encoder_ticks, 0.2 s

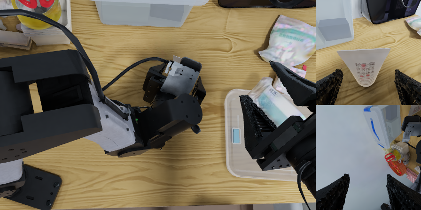R joints 6 35 58 -44 -32 111, 199 -119 339, 73 61 -30, -54 25 -80, 57. L joints -56 108 35 41 -45 -23, 322 -28 45, 92 -10 -38, -11 -99 -1, 79. Camera -2 -1 707, 34 0 -94, 30 -95 11
2119,2448,2713,1545,1689,3311,57,1414,3277,2449,2513,1532,1786,79

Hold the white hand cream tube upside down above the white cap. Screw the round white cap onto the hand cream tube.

2119,2448,2713,1545,1689,3311,58,1352,3109,2436,2320,1467,1720,80
